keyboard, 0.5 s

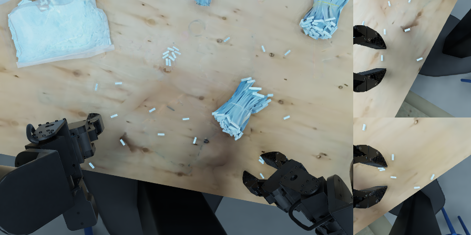R 329 835 -296, -8 99 -7, -77 -10 -63, 44. L -42 837 -184, 10 99 3, -97 11 -23, 45. Camera 850, 17 96 -21, 98 -18 0

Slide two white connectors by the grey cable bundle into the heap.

R> a19 s6 e20 x1 L> x2
